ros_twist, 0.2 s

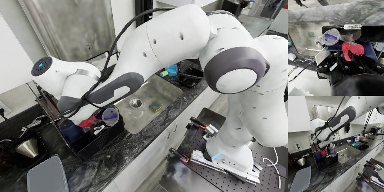R 578 314 213, 8 -25 -97, 13 96 -23, 39. Camera 123 495 782, 41 -54 -73, -80 -60 0

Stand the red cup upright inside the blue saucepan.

twist: {linear: {x: 0.000, y: 0.002, z: -0.002}, angular: {x: 0.01, y: -0.01, z: -0.01}}
gripper: {position: 0.000}
